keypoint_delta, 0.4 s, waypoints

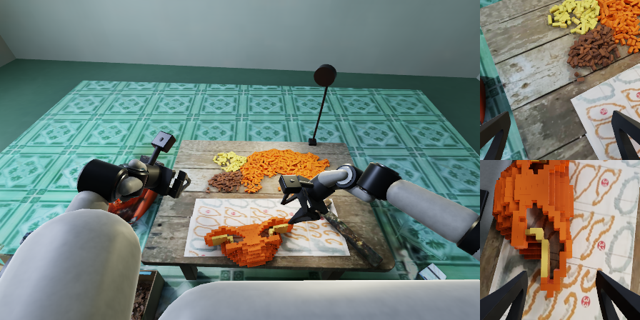R 125 561 352, -60 79 -10, -18 -1 98, 59. L -188 496 425, 32 73 60, 88 0 -47, 89. Base. Camera 641, -1 71 70, 100 1 0

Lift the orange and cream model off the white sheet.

R503528494502499495500500503 L500500500500500500500500500 B500500500
